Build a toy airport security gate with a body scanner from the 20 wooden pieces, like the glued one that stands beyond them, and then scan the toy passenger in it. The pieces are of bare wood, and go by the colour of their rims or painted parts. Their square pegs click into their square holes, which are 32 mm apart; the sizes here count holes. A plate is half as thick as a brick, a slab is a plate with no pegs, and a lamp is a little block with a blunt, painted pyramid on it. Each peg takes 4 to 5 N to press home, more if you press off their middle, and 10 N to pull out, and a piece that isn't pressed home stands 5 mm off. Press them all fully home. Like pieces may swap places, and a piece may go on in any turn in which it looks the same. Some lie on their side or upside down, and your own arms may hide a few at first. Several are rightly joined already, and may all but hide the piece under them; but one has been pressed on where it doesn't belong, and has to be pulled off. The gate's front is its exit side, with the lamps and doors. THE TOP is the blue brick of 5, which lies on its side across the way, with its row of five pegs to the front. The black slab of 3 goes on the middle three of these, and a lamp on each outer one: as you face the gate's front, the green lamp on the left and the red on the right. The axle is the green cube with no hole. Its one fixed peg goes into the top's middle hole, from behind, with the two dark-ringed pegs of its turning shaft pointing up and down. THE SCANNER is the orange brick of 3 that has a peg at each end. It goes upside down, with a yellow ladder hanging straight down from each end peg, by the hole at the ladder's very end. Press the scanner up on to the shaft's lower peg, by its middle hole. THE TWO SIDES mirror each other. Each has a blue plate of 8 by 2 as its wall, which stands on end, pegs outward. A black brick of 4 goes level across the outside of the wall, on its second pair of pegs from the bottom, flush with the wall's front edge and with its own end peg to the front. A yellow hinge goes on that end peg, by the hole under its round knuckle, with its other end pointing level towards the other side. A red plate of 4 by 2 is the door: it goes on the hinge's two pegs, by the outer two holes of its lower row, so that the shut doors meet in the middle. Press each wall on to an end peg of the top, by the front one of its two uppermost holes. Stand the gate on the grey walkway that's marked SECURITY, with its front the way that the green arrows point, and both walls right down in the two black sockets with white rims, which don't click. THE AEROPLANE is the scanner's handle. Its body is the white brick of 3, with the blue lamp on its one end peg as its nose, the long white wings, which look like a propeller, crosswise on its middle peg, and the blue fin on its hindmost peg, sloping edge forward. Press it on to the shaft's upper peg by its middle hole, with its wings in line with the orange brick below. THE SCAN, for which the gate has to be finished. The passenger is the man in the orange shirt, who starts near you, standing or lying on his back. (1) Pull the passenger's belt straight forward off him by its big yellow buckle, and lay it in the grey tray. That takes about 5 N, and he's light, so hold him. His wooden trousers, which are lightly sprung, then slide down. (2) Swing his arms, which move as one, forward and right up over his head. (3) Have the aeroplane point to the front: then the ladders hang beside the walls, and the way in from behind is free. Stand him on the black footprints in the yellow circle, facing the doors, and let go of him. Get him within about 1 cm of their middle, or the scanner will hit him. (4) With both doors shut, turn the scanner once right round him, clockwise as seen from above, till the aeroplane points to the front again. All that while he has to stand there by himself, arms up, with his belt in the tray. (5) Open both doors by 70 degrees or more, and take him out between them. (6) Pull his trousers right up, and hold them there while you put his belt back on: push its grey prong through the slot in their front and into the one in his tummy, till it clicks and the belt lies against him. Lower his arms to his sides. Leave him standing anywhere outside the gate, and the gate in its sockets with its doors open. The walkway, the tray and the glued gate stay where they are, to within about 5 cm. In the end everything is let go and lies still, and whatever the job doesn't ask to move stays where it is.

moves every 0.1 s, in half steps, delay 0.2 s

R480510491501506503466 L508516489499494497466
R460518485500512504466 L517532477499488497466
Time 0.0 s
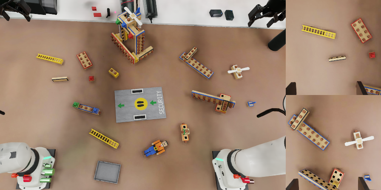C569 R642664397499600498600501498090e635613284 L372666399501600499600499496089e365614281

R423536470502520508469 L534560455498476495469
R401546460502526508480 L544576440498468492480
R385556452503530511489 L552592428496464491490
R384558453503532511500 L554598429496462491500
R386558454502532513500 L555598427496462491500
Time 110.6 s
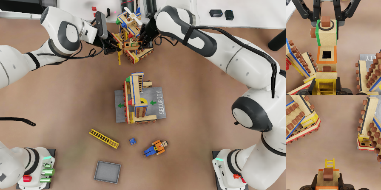C569 R505700393455589497519506402032e601626293 L480697388567573515516506401032e383615279

R481498492 L526494498
R500500500500500500490 L500500500
L500500500500500500490
hold
hold
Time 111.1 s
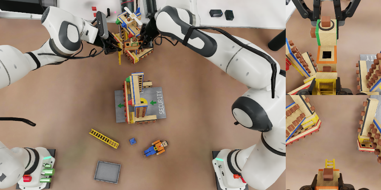C569 R505700393456590497519506402032e601626293 L480698389567573515516506401032e383615280

hold
hold
L497496496
L491496495
L487496495
L482496495
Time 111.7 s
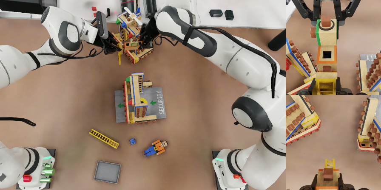C569 R505700393456590497519506402032e601626293 L480697388567573515516506401032e383615279

R505502503 L488500498
R502500501 L492500498
L496504500
L496502500
L497502501
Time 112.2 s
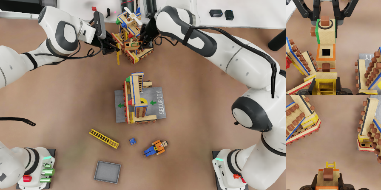C569 R505700393456590497519506402032e601626293 L478697388567573515516506401032e382614278

L497502501
L497502501
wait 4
L503502504
L506504506501498498490
L512504507
L515502506
L518500505
L515498506
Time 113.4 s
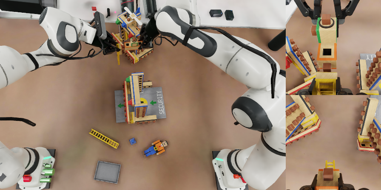C569 R505700393456590497519506402032e601626293 L480697388567572516516506402032e383615279

L514500503
R495500497 L514498503
R488498496 L515498501
R487498495 L518498501
R483498493 L521496500
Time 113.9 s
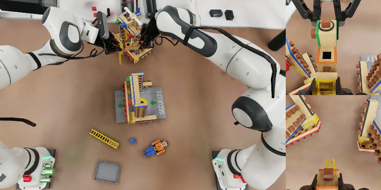C569 R506700393456590497519506402032e601626293 L481698389567573516516506402031e384615280

R481498492 L525496500
R500500500500500500490 L500500500500500500490
hold
hold
hold
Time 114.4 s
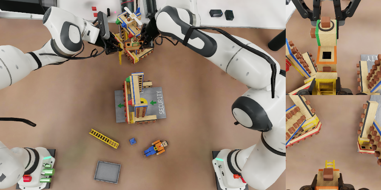C569 R506700393457590497519506402032e601626293 L481698389566573516516506402031e384615280

hold
L503500499500500496490
L504500500501502494490
hold
L504498502
L504496502
L505496503
L505498503
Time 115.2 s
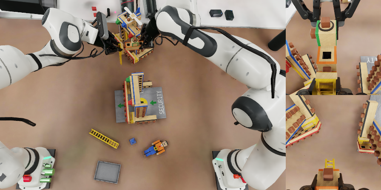C569 R506700393457590497519506402032e601626293 L482698389568571516516506401031e384616280

L504502505
L506500501
L508498498
L508500498
L509500500
L513500500
R496500498 L518500501
R492498498 L521500500
R488498496 L521498500
R485496494 L523496499
R481496494 L526494498500498496490
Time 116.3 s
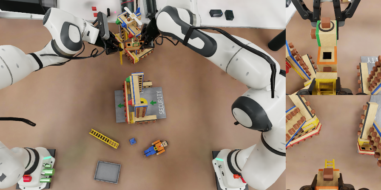C569 R507701394458590498519506402032e601626293 L482698389568571516516507401031e384616280

R479494493 L529494497
R500500500500500500490 L500500500500500500490
R500500500 L500500500
hold
hold
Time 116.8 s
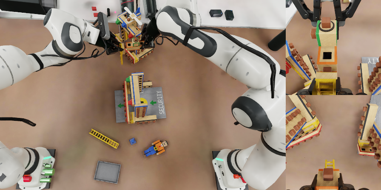C569 R508701394458591498519506402032e601627293 L483699389568571516516507402031e384616280

hold
L496498500
L490498497499500497490
L484496496
L480498496
R504500502 L486498497
L494500499
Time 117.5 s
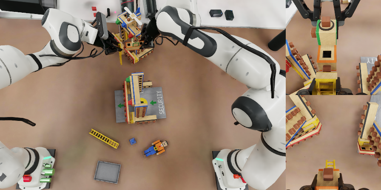C569 R507701394458591498519506402032e601627293 L480698389569571516516506402031e384615280

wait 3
L501504503
L504508505504500497490
L511506506
L515504506
L516500504
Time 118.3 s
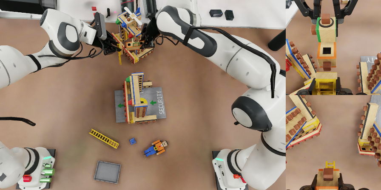C569 R507700394458591498519507402032e601627293 L481699389570570516516507402031e383615280

L514500508
R498500499 L512500504
R495500497 L512500502
R491500495 L513498500
R487498495 L517498502
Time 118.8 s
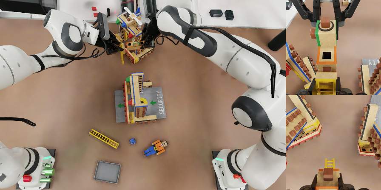C569 R508701394458591498519506402032e601627294 L483699390570570517516507402031e385616281

R485498494 L520496502
R481498492 L522496501
R478498490 L523494499
R473496490 L526494498
R500500500500500500490 L500500500500500500490
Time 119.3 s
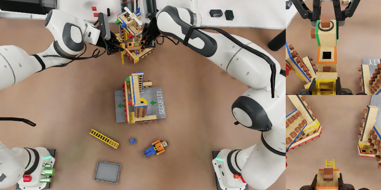C569 R509701394459591498519506402032e601627294 L484699390569570517516507402031e385616281

hold
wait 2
L496500498
L494498499498500499490
L492496498496500495490
L494494499492502493490
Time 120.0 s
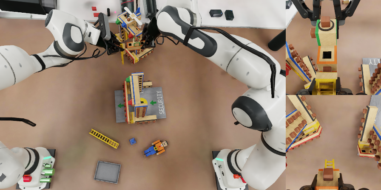C569 R508701394459591498519506402032e601627294 L484699390569570516516507402031e385616281

L496496500
hold
hold
hold
hold
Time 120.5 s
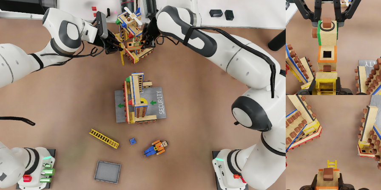C569 R509701394459591498519506402032e601627293 L483699389571569513515503401031e384616282

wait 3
L503500499
L507500499502498501490
L512500502
L515500501
R498500499 L512502502
R495498497 L512498499
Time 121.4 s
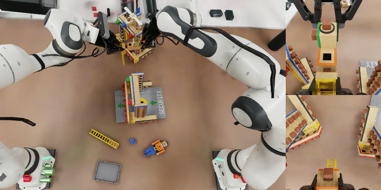C569 R509701394459591498519506402032e601627293 L484699390571569515517504401031e385616282

R494498499 L509498500
R492498498 L512498499
R490500497 L514498499
R490500497 L517498498
R490498497 L516498500
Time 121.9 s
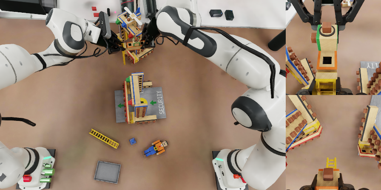C569 R508701394459591498519507402032e601627293 L486699390571569515516504401031e386617282

R487498495501500503490 L517496498
R485498494 L520496497
R481496494 L522496496
R481496492 L522494496
R500500500500500500490 L500500500500500500490
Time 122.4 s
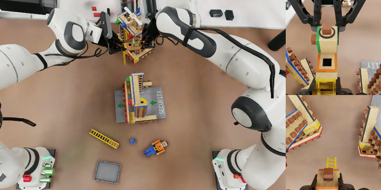C569 R509701394460591499519507402032e601627293 L486699390570570515517504401032e386617283

hold
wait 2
L500500500500500500520
L500500500500500500520
L500500500500500500520
L500500500500500500513
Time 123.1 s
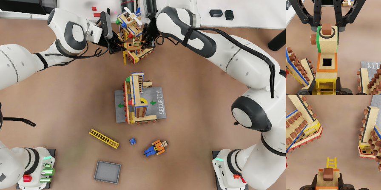C569 R509701394460592499519507402032e601627293 L487699390570570515517504401035e386617283

hold
hold
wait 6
L486484497
L470470493
L454462464501504503500
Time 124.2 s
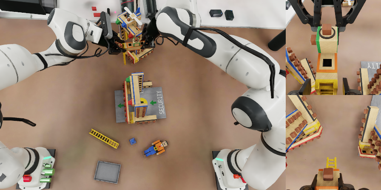C569 R508701394460591499519507402032e601627293 L486698391570570515517505402052e385616281

L450468437499508506500
L464500399500512509500
L475526378502516513500
L481548367501518514500
L480546373502518513500
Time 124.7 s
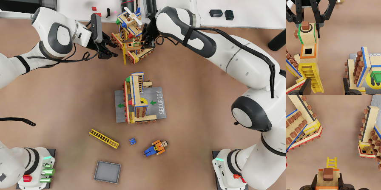C569 R508701394460591499519507402032e601627293 L476695371567574509507506400052e376611269

L479550379501518512500
L479558379501518512500
L481564383501516510500
L482564386501516510500
L481568388501518507500
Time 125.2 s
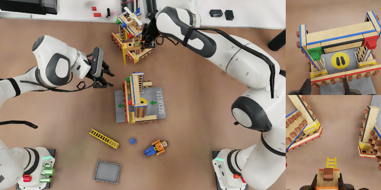C569 R508701394460591499519507402032e601627293 L472709338559581498488506401052e367609255

L486570388501518507500
L485574394499516506500e496502473
L486576392499516506500e502502479
L487580398499516506500
L486584399500516504500
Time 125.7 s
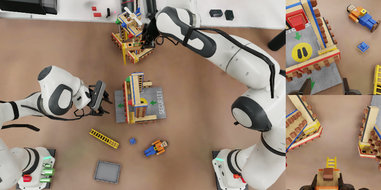C569 R509701394460591499519507402032e601627293 L467728308551585488471504404052e364609249

L490588401500516504500
L492590405500514504500
L493580421498512504500
L492570434498510504500
L493548458499506502500
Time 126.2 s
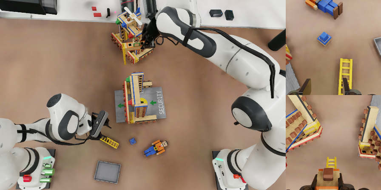C569 R509701394460591499519507402032e601627293 L464751282544588480457501410052e370609251

L497532469500504500500
L500512487
L501504498
hold
hold
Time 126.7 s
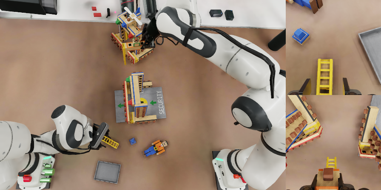C569 R509701394460591499519507402032e601627293 L462758276543588477453500411052e378610255

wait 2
L511516501
L521528500500502500500
L530544496
L532546495500502500500
L528544490
L524540490
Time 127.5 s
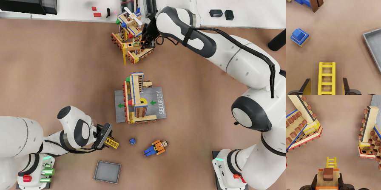C569 R509701394460591499519507402032e601627293 L467766275542588477452499412052e388612260

L518532492
L515528492
L509514496
L504504497
L500496500502500501460
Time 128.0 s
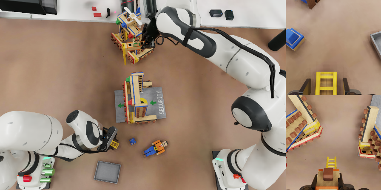C569 R509701394460591499519507402032e601627293 L471774273542588477452499412052e398617265

L499498497500500500460
L499498497500500500460
L499498497500500500462
L500498500500500500469
L500500500500500500469
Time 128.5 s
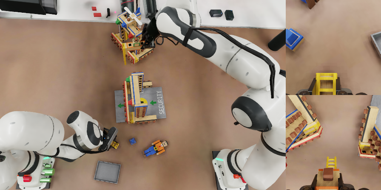C569 R509701394460591499519507402032e601627293 L471774273542588477452500412031e398617265

L500500500500500500469
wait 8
L498478504
L498456508
L484444551499504497490
L470450589496508498490
R491492479509488500490 L461458622493508496490
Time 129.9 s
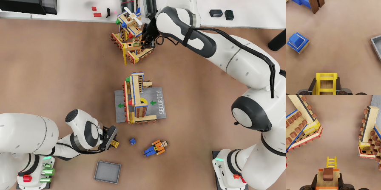C569 R509701394460591499519507402032e601626293 L471768275542588478452501412031e394615263

R481484460519478499490 L463454623493510496490
R460476419536460497490 L461446615495510497490
R447476392546446495490 L457442613495510497490
R440486375551440494490 L453434609494512494490
R445496379553438490490 L451430603492514493490
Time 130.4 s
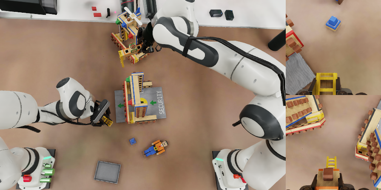C569 R500696379461592508547528416032e604620283 L460753309544585471444500417031e381611267

R444508381555438487490 L450418593492516493490
R440512379555438482490 L446408587491518491490
R442520380554440479490 L450392555491522488490
R444526385552442476490 L456378531489522487490
R443536387550444475490 L483376482491522488490
